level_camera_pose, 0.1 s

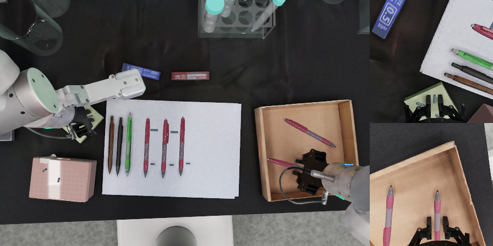R 267 576 -79, 0 100 0, -27 0 -96, 19. L -206 572 35, -1 100 0, 38 0 -92, 12. Camera 594, 2 100 4, 100 -2 0
R567644230500600500473500404019 L448643259499600500538500408012

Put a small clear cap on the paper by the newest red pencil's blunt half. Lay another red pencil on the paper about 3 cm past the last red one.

R567645230500600500473500404020 L449644259499600500538500408013
